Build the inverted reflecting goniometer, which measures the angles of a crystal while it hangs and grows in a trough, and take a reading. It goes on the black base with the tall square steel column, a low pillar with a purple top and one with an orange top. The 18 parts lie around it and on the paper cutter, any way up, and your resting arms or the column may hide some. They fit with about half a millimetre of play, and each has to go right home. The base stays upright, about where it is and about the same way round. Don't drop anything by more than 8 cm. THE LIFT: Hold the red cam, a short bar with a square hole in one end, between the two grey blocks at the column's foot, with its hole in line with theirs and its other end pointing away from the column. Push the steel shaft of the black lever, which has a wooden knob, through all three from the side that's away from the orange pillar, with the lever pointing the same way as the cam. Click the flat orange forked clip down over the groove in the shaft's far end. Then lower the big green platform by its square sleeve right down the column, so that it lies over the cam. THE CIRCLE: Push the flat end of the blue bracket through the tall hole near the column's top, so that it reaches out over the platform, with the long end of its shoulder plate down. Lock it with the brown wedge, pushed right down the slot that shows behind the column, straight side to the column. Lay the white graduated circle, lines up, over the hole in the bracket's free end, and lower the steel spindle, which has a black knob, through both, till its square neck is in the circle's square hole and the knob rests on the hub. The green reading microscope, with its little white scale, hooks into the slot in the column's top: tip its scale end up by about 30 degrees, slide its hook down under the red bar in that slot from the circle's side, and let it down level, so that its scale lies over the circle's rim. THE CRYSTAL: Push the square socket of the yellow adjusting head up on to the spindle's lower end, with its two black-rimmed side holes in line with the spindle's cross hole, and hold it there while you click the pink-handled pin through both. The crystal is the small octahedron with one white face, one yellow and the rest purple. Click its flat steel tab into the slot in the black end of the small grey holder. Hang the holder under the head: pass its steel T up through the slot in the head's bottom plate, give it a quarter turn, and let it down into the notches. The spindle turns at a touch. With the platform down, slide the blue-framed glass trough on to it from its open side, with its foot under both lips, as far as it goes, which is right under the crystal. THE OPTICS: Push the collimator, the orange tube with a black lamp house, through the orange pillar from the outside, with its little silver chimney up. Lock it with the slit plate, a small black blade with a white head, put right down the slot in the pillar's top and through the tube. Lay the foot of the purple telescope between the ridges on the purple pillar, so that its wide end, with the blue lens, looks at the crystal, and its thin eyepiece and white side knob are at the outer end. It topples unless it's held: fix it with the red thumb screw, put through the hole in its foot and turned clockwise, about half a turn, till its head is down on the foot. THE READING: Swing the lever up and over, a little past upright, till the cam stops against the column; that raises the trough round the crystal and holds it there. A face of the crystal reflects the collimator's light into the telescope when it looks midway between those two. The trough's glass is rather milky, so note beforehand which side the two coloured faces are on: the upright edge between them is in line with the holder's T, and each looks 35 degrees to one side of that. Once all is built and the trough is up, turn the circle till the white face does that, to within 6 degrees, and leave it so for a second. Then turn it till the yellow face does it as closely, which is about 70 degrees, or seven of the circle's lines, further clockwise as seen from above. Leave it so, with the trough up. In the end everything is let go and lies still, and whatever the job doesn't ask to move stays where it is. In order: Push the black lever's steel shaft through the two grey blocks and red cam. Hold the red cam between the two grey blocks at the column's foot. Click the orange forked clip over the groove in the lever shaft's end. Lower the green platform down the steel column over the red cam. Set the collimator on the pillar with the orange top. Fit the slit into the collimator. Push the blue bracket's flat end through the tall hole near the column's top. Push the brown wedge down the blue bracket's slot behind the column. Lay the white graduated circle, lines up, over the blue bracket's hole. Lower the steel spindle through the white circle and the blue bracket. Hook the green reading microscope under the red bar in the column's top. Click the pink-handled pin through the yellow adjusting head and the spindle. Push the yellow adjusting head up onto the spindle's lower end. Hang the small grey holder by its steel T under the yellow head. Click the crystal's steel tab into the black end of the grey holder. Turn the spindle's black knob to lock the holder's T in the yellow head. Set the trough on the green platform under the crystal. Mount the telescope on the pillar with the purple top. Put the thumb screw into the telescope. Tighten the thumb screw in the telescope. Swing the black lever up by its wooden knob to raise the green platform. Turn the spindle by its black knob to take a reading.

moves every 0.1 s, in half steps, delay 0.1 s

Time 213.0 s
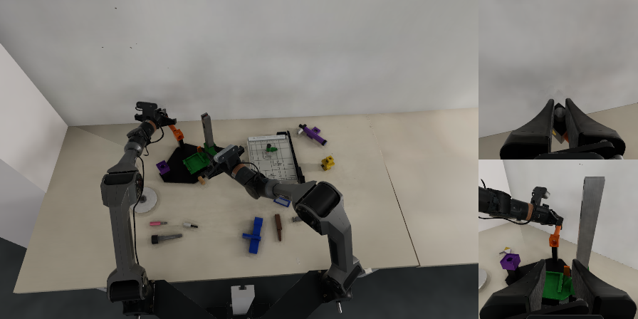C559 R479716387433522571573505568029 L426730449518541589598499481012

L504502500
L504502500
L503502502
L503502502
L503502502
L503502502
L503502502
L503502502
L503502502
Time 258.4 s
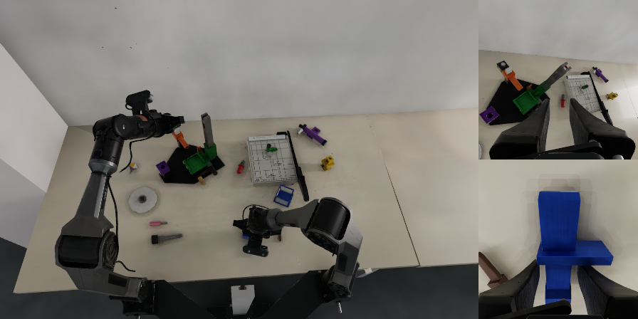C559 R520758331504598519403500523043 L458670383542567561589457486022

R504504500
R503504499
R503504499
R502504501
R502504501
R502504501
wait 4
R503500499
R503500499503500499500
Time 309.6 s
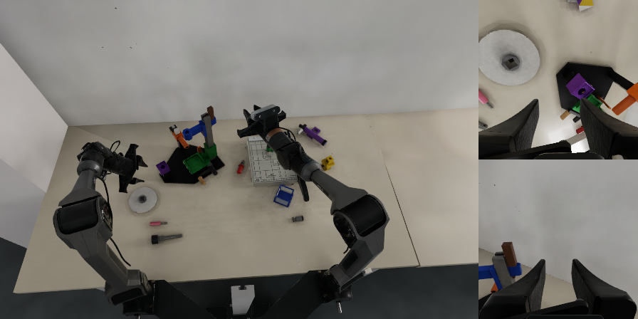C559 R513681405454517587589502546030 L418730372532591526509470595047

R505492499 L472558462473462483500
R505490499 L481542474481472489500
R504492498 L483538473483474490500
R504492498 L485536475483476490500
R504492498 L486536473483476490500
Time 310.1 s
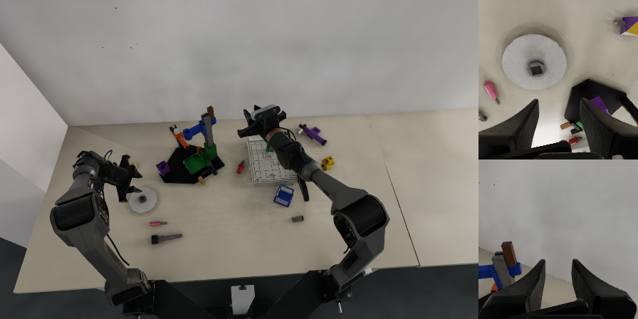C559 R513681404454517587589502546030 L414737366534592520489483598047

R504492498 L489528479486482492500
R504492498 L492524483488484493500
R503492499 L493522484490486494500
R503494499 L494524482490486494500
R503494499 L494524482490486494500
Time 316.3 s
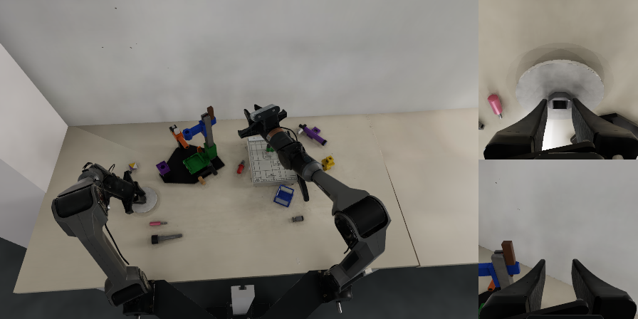C559 R513681404453517587588495548030 L414752360538592511477498597027

R479546488514488469500 L541440483500512496490
R481540486512488472500 L554452484502514492490
R477538484514486473500 L567458487507516488490
R477538484512486472500 L574458489510518487490
R475542480513484471500 L580454504517518484490
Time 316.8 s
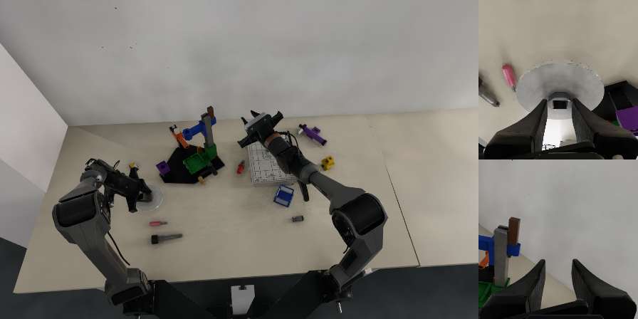C559 R511687402450519585579470553030 L425742357544589510487496599027

R474546477513482471500 L580450518521518485490
R476544478514484473500 L571454522523516486490
R474544477514482473500 L567452532525514485490
R473544474515482472500 L564448541530512485490
R477540477513482475500 L554452542528510489490
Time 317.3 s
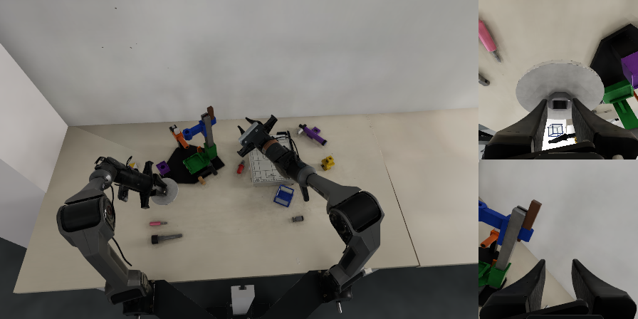C559 R508693400446520582568453557030 L439736361553583515496485599027

R476542474514482473500 L554448547531508488490
R474544473514480473500 L556442550533508487490
R474544473513482475500 L553442548532508489490
R474544470513480475500 L560442548532508489490
R475544468513480475500 L565442547533506487490
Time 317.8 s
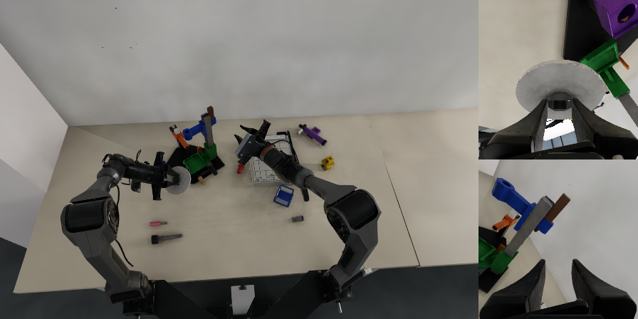C559 R505699396440523577550436558030 L451728369562574526500467594027

R475542468512480477500 L567444543532506486490
R474544466515478476500 L573468530524504487490
R473546463515476476500 L576492518516502486490
R476544462514478478500 L570506508509500489490
R475550457515476476500 L545508504504498493490
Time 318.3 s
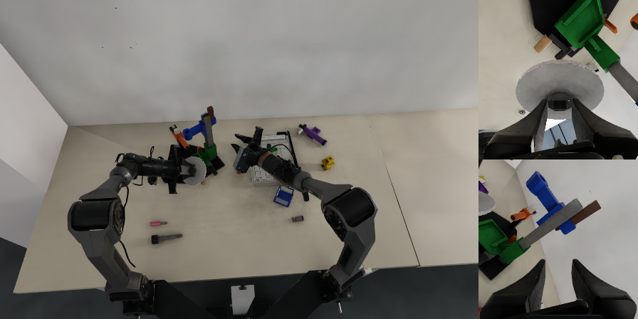C559 R501705392435526571531423556030 L466725374569564533499455589027

R472554450517472473500 L518500504
R470558445519468469500 L504494505
R469560439520464470500 L501492505
R470560437519464472500 L502492504
R471560436521464473500 L502490504
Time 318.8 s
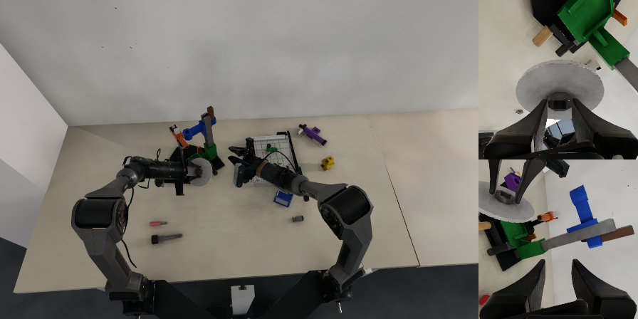C559 R496714383427530561504412548030 L469726374569564534498455589027

R474554439523464474500 L502492504
R476546443523464477500 L502492504
R481532458517474484500 L502490504
R481526465517474487500 L502490504
R481524470523474486500 L502490504
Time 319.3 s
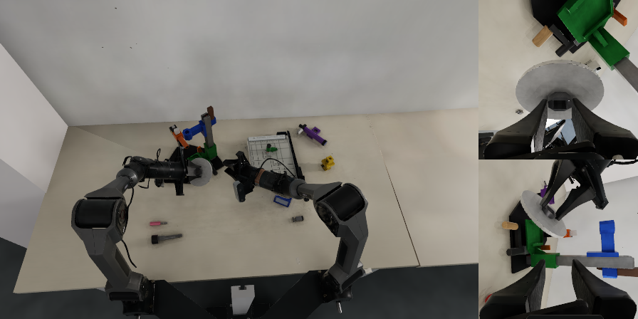C559 R492720376420532551483407533030 L469726374569564534498454589027

R479520478530470485500 L502492504
R479514485534470486500 L502492504
R477508491536470487500 L502492504
R482504496537472490500 L502492504
R483504497537472490500 L502492504
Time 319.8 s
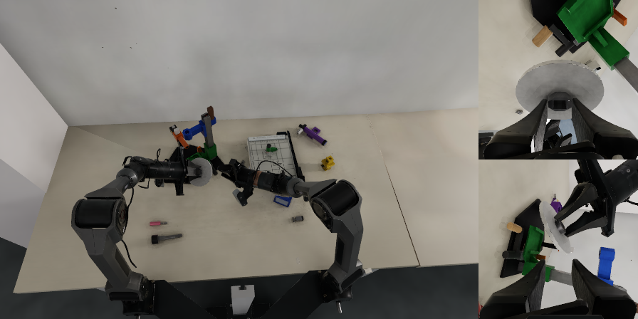C559 R488721374414530541469405505030 L469726374569564534497454589027

R483504497537472490500 L501492503
R483506494538472491500 L501492503
R483506494538472491500 L502494501
R485508493538472491500 L502494501
R488508493537472492500 L502494501
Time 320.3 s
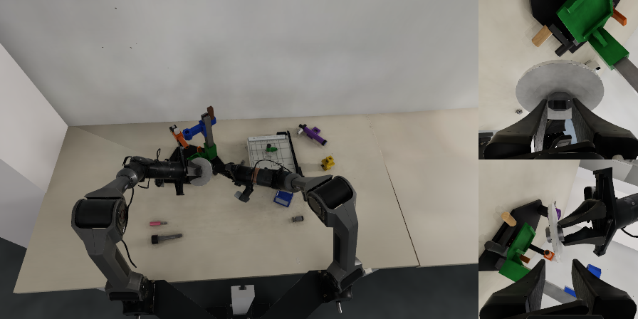C559 R484721375409527533464411473030 L469726374569563535497454589027

R491508492524480496500 L502494501
R495508492511490497500 L502494501
R498506492 L502494501
R498506492 L502494501
R498504492 L501494503
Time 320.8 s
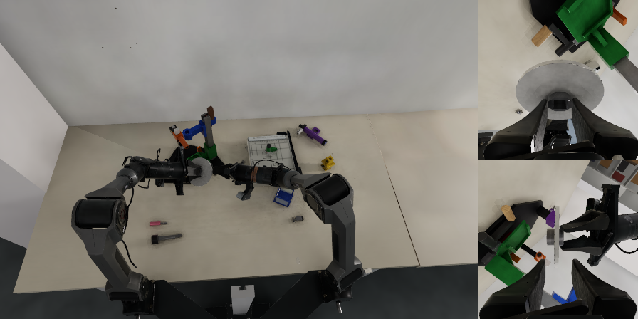C559 R483721374408525529464415461030 L469726374569563535497454589027

R498504492 L502494501
R497506493 L500496500
R498506492
R498504492
R498504492
R498506492
R498506492
R498506492
R498504492
R484512495
R472516499498498503500
R468518502
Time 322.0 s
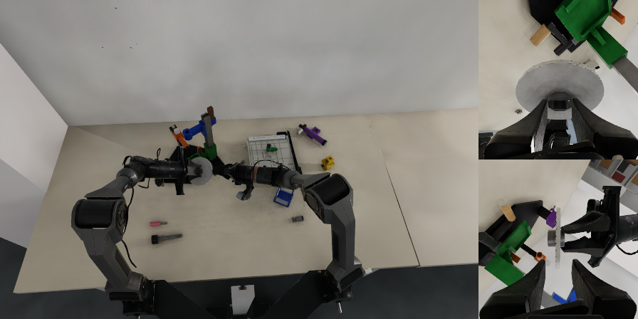C559 R483722375408526529464415460030 L469726375569563535497454589027

R468514502
R473508502
R477506503
R479506504
R481510505
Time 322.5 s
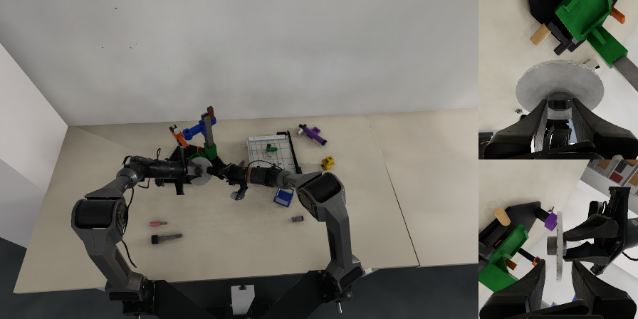C559 R477724376407524528466415460030 L469726374569563535498454589027

R482510503
R485510502
R490508501
R494508499
R497506498
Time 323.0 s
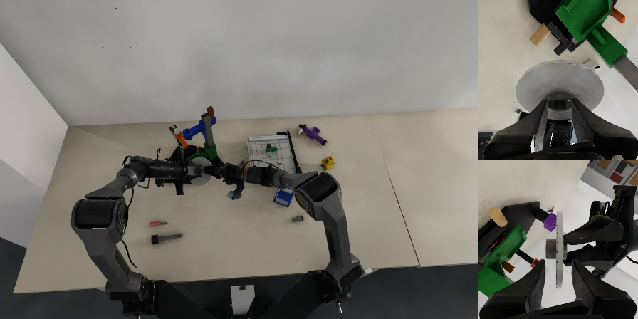C559 R475724376407524528466415459030 L469726374569563535498454589027

R497506498
R498506499
R497506498
R497506498
R498506499
R498506499
R498506499
R498506499
R498506499
R498506499
R498504499
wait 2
R498500499500500500471
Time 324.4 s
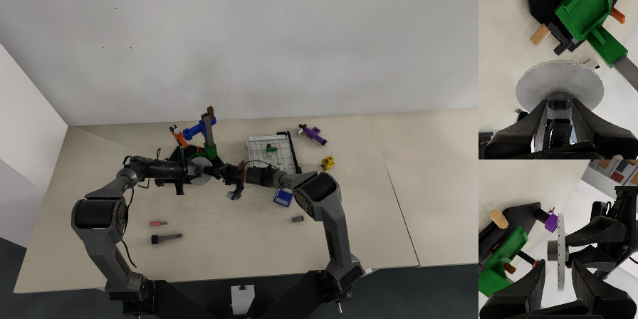C559 R475725376407524528466415461030 L469726374569563535498454589027

R498500499500500500471
R500500500500500500485
R502504501
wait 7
L500500500500500500514
L500500500500502500511
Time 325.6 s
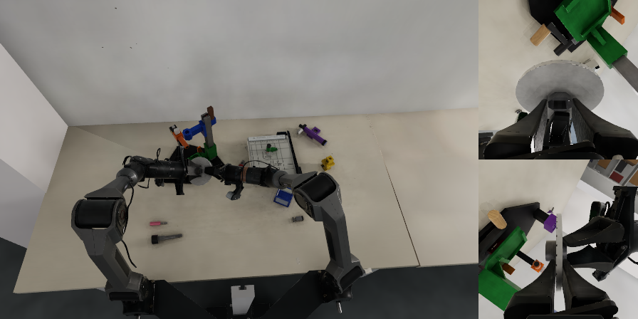C559 R475725376407524528466415460006 L469726374569563535498454589028

L500500500500500500508
R501492498
R499486497 L498504503
R499488497 L498504503
R499488497 L485494498
R499488497 L473484491
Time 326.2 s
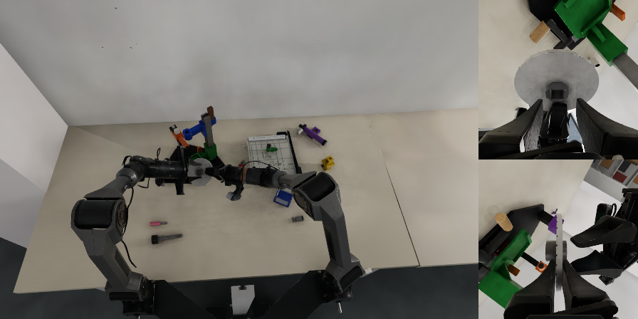C559 R475727376408526528464415462006 L469724374570562535498453588038

R498486496 L464476485
R498488496 L460476481
R499488497 L473490483
R499488497 L484504488
R499488497 L492512493
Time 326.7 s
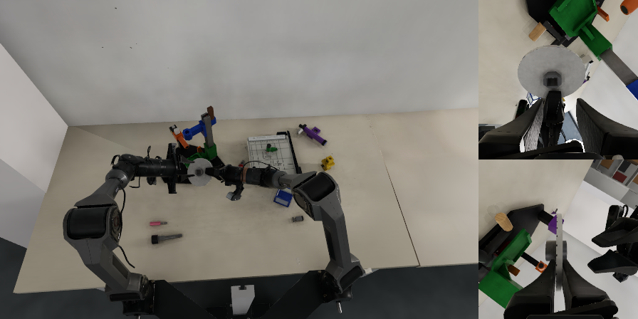C559 R475727376408526528464415462006 L464718373570561536497452588038

R499488497 L494514494
R499488497 L494514494
R498488496 L496514495
R498488496 L496514495
R498488496 L496514495
R499488497 L496514495
R499488497 L496514495
R498488499 L496514495
R498488499 L495512497
R498488499 L497510498
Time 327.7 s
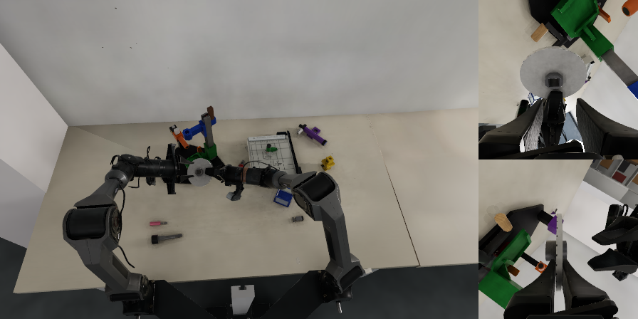C559 R475727376408526528464415462006 L464719372570562535498453588038

R498490499 L497506501
R498490499 L497506501
R498490499 L497506501
R498490499 L497506501
R498490499 L497504501
R500492500 L499504502
R500494500 L499504502
L499504502
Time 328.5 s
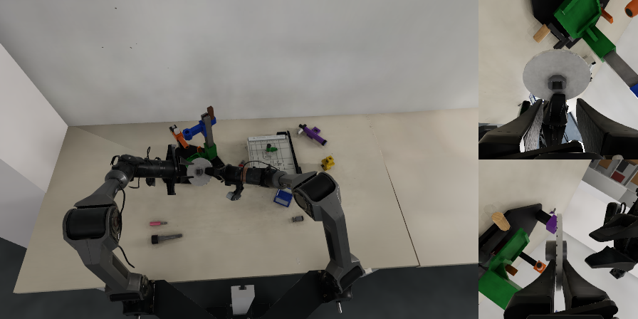C559 R475726376407525528465415461006 L463719371570562535498453588038

L496504502
L498504503
L499504502
L489494491502506508500
L480482483507512516500
L483480478513518524500
L491478480517522529500
L496480488520524533500
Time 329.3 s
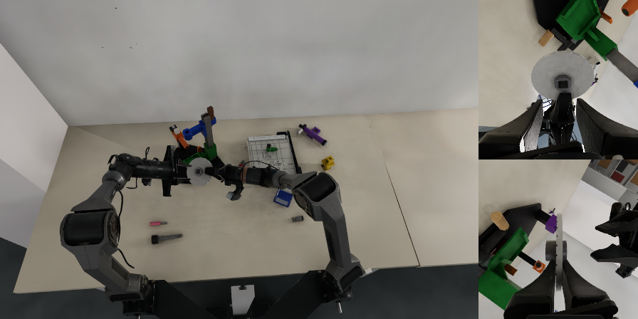C559 R475726376407525528465415461006 L461718368566567532508451587038

L498482492523524535500
R513474510490506505496 L497480498523522535500
R525448520479514511496 L496478500524520533500
R527446521477514512495 L494480506519514526500
R534446525474518512496 L494478506520514524500
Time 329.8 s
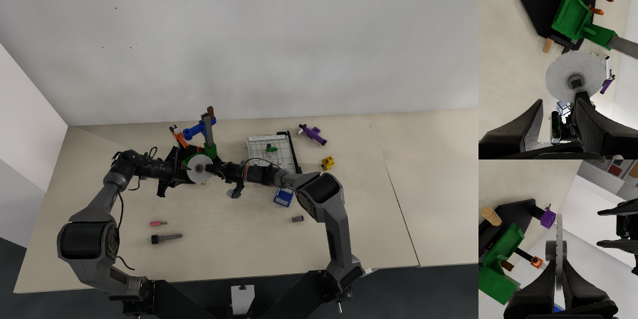C559 R477718378407521531469410468006 L460715364555578530536445576038

R538448526470518510496 L493474508524514526500
R534460521474516508496 L495474509521512522500
R537454520472518511496 L494470513523514523500
R541450520469518512495 L494468513525514524500
R536460517473516509496 L494470513523512521500
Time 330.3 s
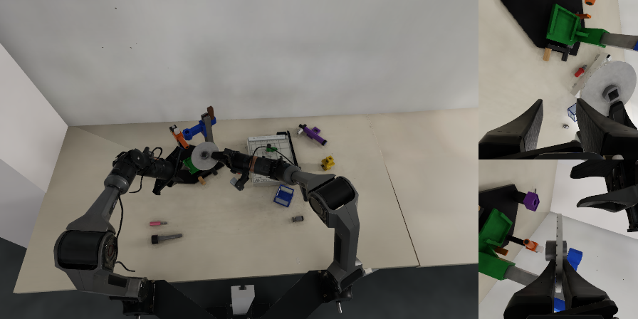C559 R484706382409518538476404488006 L459711364545582534553444564038

R538454518471518513495 L493464515526512523500
R541450518469518516496 L493458515528514524500
R536462515474516512496 L495462516525512520500
R530456516473516517496 L494456517527512521500
R528450515470516522496 L494450517531514526500
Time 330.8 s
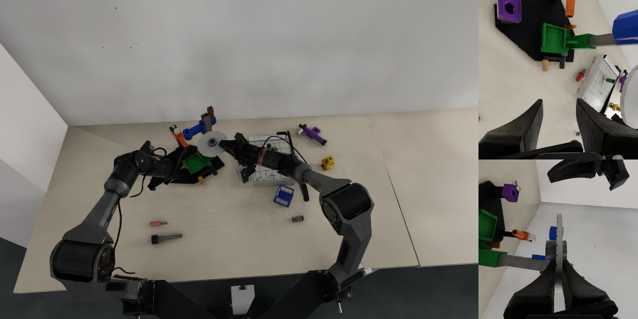C559 R490695385412514545488401506006 L458706364537584541566446551038

R520440517466516529495 L493440519536516529500
R513432517464514532496 L492432521538518530500
R502428520465512535496 L494426522540516531500
R493424519467510539496 L495422520541516529500
R488422516469508540496 L496418518542516528500
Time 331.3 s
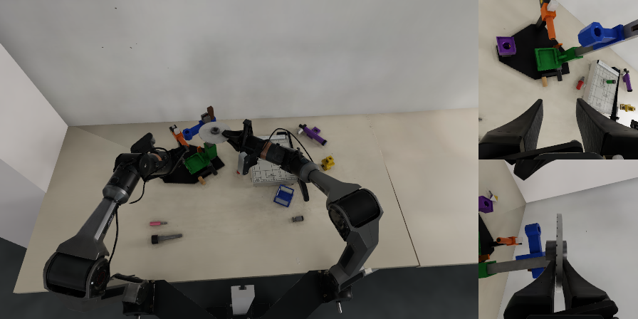C559 R493682387414505550510405528006 L456696366525580555583453531038

R487422513468506541496 L496414518542516528500
R485422510468504541496 L500434516531512519500
R486422508468502541496 L503458514520506510500
R490422505468500541496 L505474510512504503500
R491422504469498540495 L508480510510502499500
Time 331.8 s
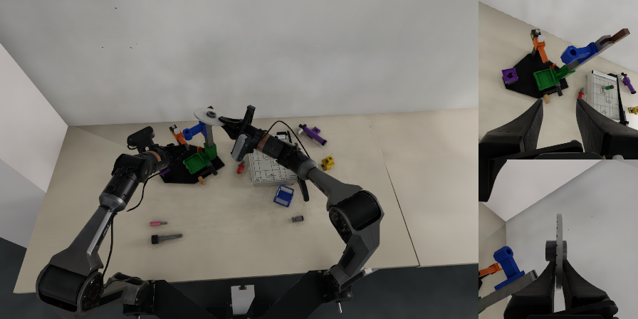C559 R490668388415492552537419546006 L455688367520574564590460519038

R490422501469496540496 L506482509510502499500
R490422501469496540496 L506482509508502498500
R491422499468494541495 L506484509507502500500
R494422499468494541496 L508486507507502500500
R496424495469492540496 L508486507507502500500
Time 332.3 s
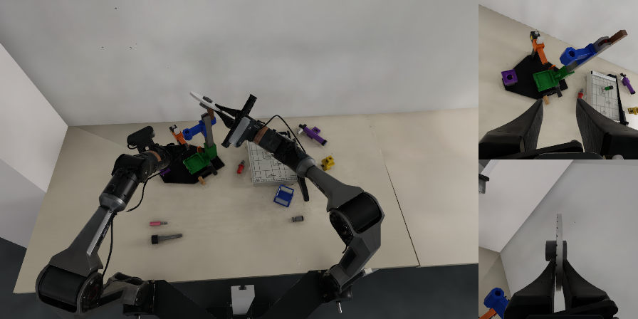C559 R487654387418479553554444563006 L455687367520573565590460518038

R497424493471490541496 L506486509507502500500
R498426492471488541496 L506486509507502497500
R498426492471488541495 L506486509507502497500
R500426488472486539496 L505484508507500497500
R501426487472484539496 L505484508507500500500
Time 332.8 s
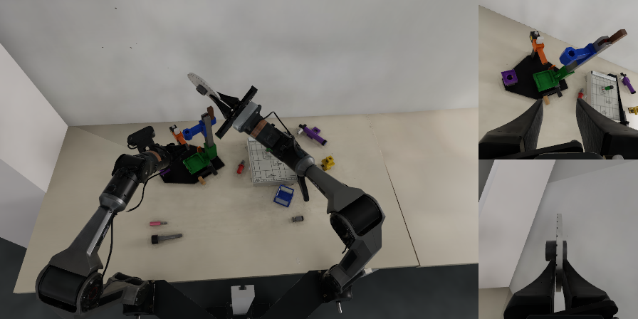C559 R486642385421468552560471574006 L455687367520573565590460518038

R501448491480490525496 L505486508505500499500
R500454493481490524496 L505486508507500497500
R501458494482490522496 L506486509507502497500
R501458494482490522496 L506486509505502499500
R500468496488492516495 L505486508507502500500
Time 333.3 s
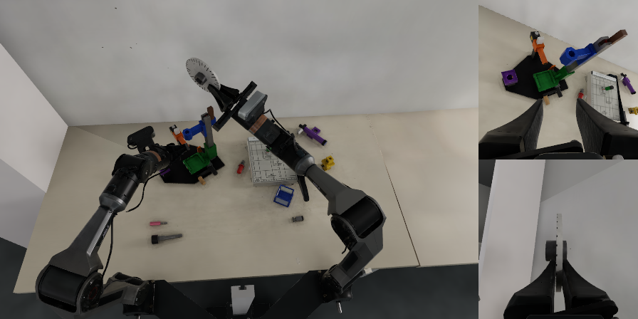C559 R486631383424459551557496582006 L455687367520573565590460518038

R500470496490494513496 L505486508508502498500
R500474496491494511496 L505486508507502497500
R500474496491494511496 L505486508505502499500
R500474496491494511496 L505486508505500499500
R500474496491494511496 L505486508505500499500
